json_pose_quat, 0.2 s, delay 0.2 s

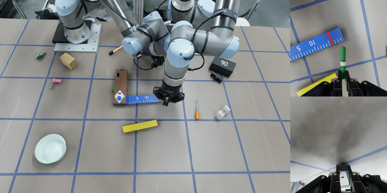R 129 4 17, -51 -49 -71, 69 -72 0, 18. L 518 125 116, 3 -1 -100, 26 97 0, 10. Camera 891 -2 803, -51 5 -86, 1 100 5
{"right": {"position": [0.129, 0.004, 0.017], "rotation": [0.141, 0.857, 0.347, -0.355], "gripper": 0.018}, "left": {"position": [0.518, 0.125, 0.116], "rotation": [0.015, 0.129, 0.992, -0.003], "gripper": 0.010}}

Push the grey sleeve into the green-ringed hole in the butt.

{"right": {"position": [0.128, 0.003, 0.083], "rotation": [0.141, 0.857, 0.346, -0.355], "gripper": 0.000}, "left": {"gripper": 0.000}}
